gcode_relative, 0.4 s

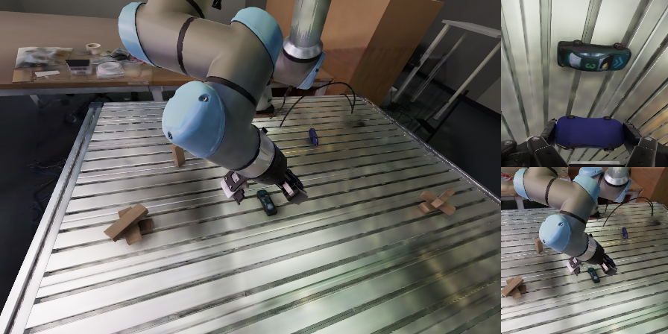R 443 -48 67, -14 69 -71, -98 -19 0, 74. Camera 688 -270 415, -64 29 -72, 29 95 12

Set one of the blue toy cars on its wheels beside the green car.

G91 G1 X1.1 Y3.3 Z-6.9 A0.9 B0.1 C-1.3 S33.7
